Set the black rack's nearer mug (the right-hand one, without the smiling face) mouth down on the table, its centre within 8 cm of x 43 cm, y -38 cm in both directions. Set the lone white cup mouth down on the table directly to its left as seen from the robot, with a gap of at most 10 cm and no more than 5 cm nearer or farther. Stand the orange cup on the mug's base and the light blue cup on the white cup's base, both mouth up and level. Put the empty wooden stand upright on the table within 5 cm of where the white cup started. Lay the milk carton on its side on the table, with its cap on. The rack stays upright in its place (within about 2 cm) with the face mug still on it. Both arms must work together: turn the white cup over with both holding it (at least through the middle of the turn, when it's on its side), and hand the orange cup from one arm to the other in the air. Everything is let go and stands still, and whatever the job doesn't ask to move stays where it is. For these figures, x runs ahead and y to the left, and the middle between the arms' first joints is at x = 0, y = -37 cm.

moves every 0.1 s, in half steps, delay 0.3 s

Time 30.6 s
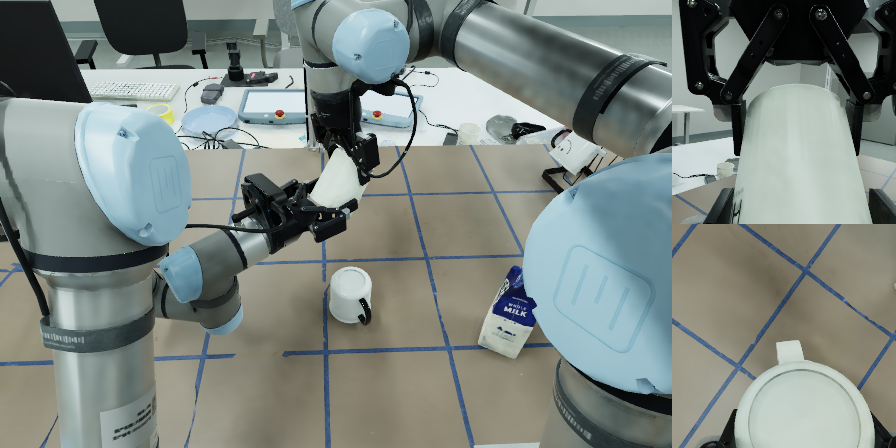C542 R509615407516599503564492424077 L506619403577497564564492424088

R473514487516478495490 L348496443518480503500
R449530476531460489490 L319494470532468507500
R430542465543446484490 L294492493542458510500
R412564454555434480490 L275494514549448516500
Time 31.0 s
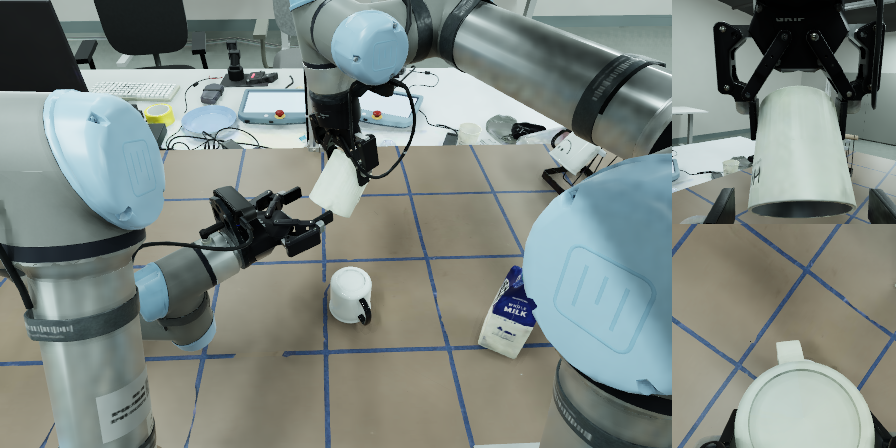C542 R508615406517599504565492425077 L494619395575497566565493425088

R398584447561428477490 L263496527553442520500
R393606441565428477490 L256498533553440526500
R389622439567432477490 L252500535553440532500
R393638439565438479490 L250504537550442538500
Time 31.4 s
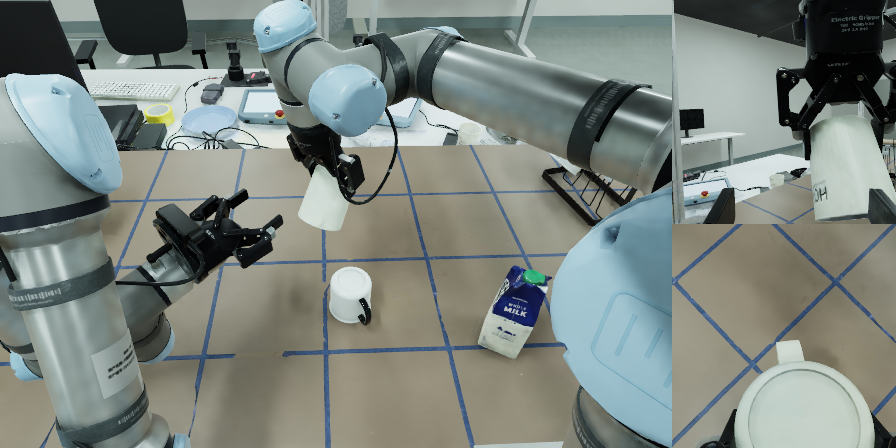C542 R499623402520594527581499442077 L466618394562486577578509439088

R397652439563446481490 L248506537548444542500
R414658446555456484490 L248508539544450546500
R428662453547466488490 L248512539542452548500
R452650464532476491490 L248514537538458550500
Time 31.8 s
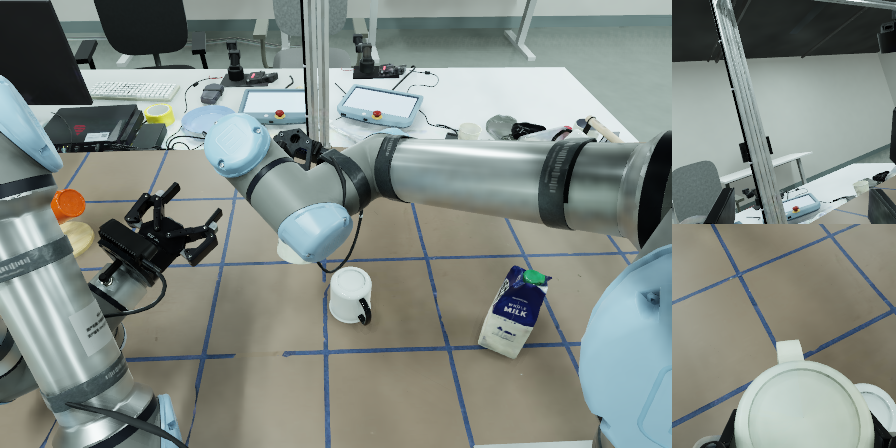C542 R486636397517583553593504465077 L441618398546476585587529461088

R469636475522484493490 L248518537536462552500
R483608485514492497490 L248520537532466555500
R492582492508496498490 L248522537529468557500
R496552496 L248524537525472559500
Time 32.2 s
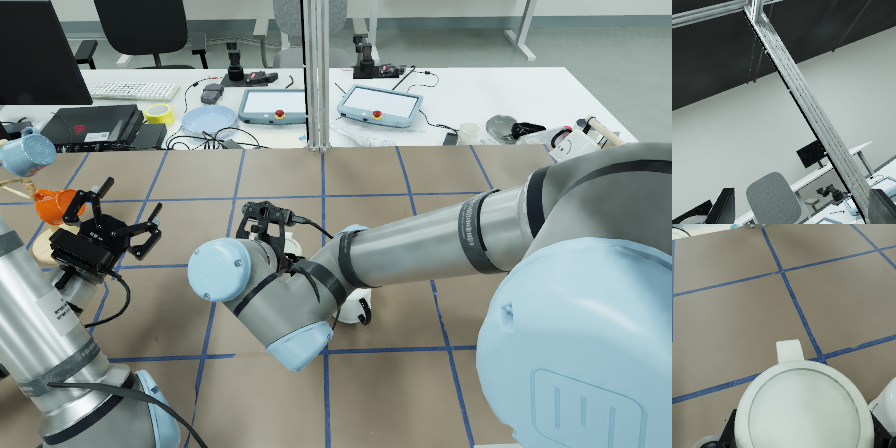C542 R477655391511570571598504481077 L411619403534468588585551485088

R500530498 L250526537523476559500
R500516500 L264528535522480555500
R502508500 L280528532518484553500
L325524526514488543500
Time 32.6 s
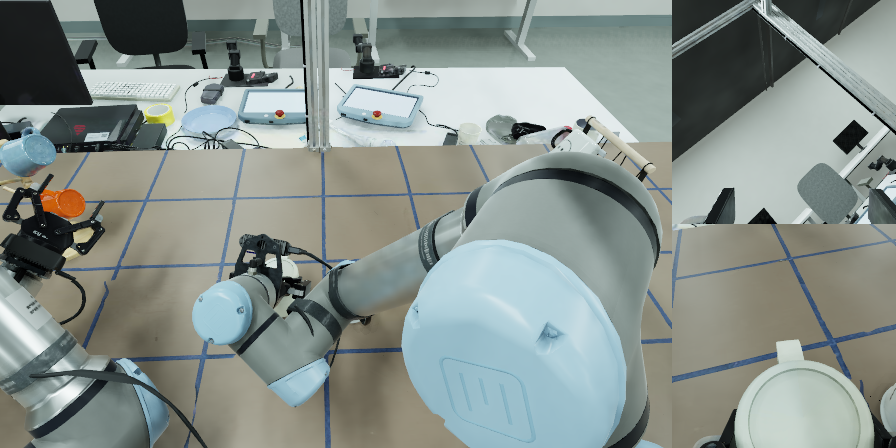C542 R475666389510566574599504483077 L377622408530464588569572506088

L363518520511490533500
L409512512507494522500
L446508508503496512500
L470504503502498506500
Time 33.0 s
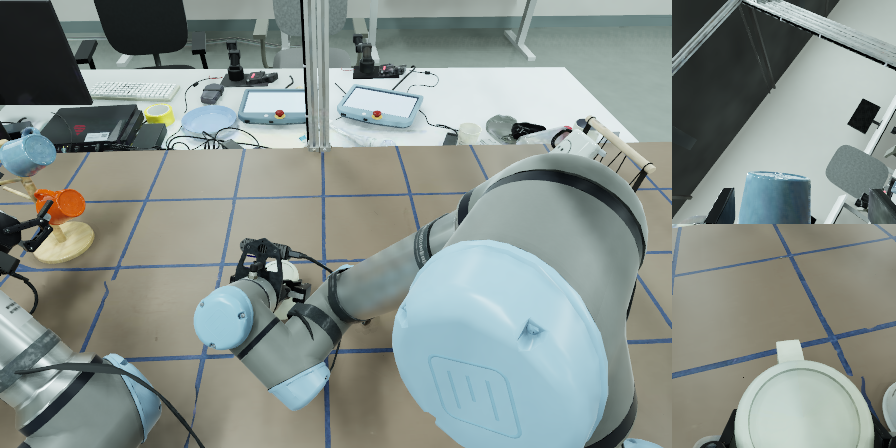C542 R475667389510566574599504483077 L352625412532464588552584515088

L484502501
L492502500
L496500500
hold
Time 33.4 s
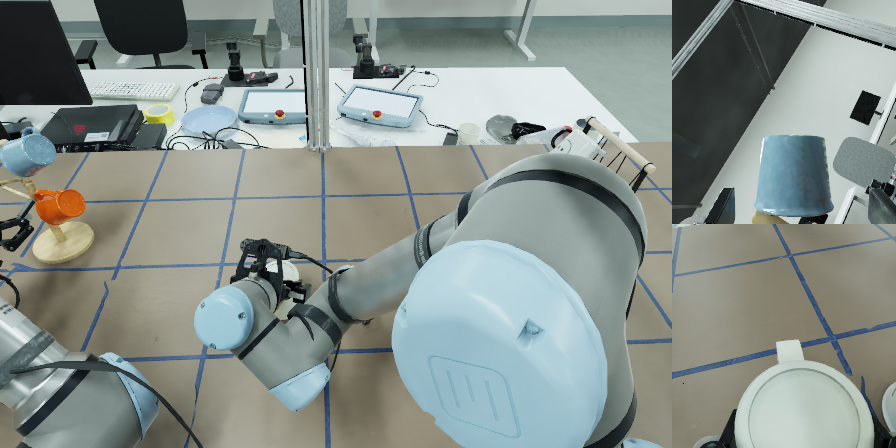C542 R475667389510566574599504483077 L346626413532465588547586517088

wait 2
R500504500498498498490 L502496510
R500508500 L505492520
R500518500496496496490 L512484545
R500528500494496496490 L521476567500500502500
R500532500494496496490 L526468583
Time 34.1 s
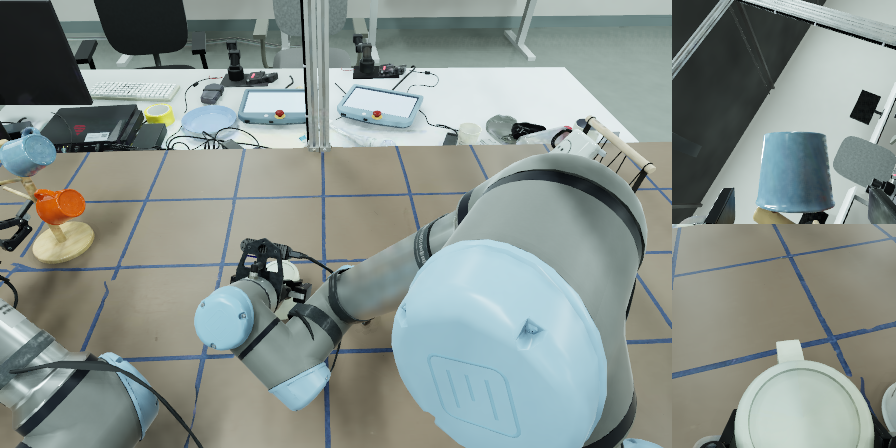C542 R476668390510566574599503484077 L346625413532465588547586517088

R500534500494496496490 L530466591
R500532500496496496490 L528468585
R500528500 L527472575
R500522500 L519478557
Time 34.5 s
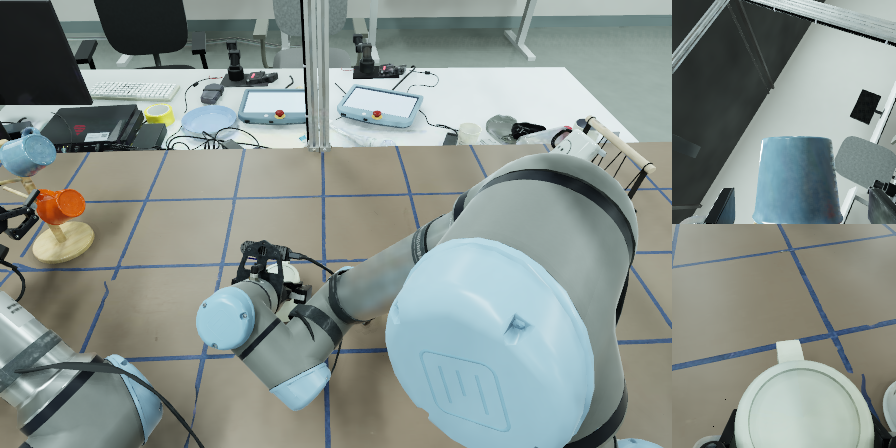C542 R476671390510568573599501485077 L348622421533465588547587517088

R500516500 L514484543
R500510500 L509490526500500500460
R500508498 L505494514500500500460
R500508498498500500514 L504498506500500500460
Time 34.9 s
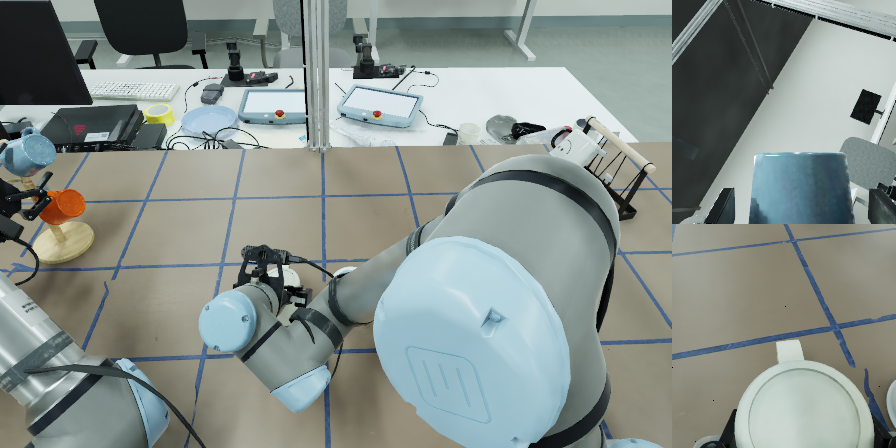C542 R476673390510568573599500486077 L351619429533465588546587517088

R500508498498500500510
R500508498498500500510 L500500502502500500460
R500508498498500500510 L500500502500500500460
R500496496498500500510 L502496500500500500460
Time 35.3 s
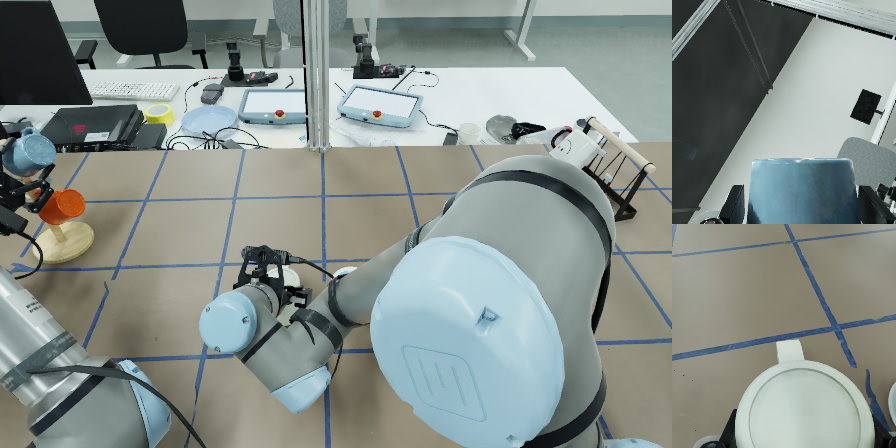C542 R475674390510568573599500486077 L352619431533465588546587517070

R500482496 L504492500500500500460
R500454494 L520480497
R498428492 L534468496
R498398490 L562450491
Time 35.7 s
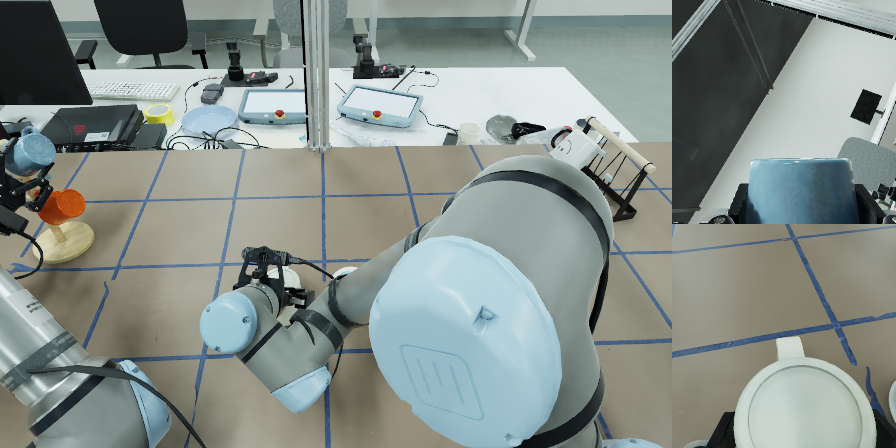C542 R476674390510568572599500486087 L352619431533465588546587517070

R499374488 L585436486
R517366489492498494500 L613432479506494502490
R537366490487498487500 L633434472510490504490
R576386493469496475500 L656450459516474509490
